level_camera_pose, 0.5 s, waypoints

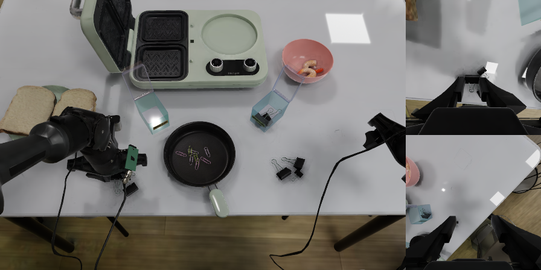R 347 536 233, 7 97 22, 63 13 -76, 70. L -192 660 249, 0 100 -1, 100 0 10, 27. Camera 680, 0 88 47, 100 0 0
R587634308507597522563513424070 L452665312500600499600500510027

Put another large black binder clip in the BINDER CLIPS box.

R587634308507597521563512423070 L462650317504600509600497493017
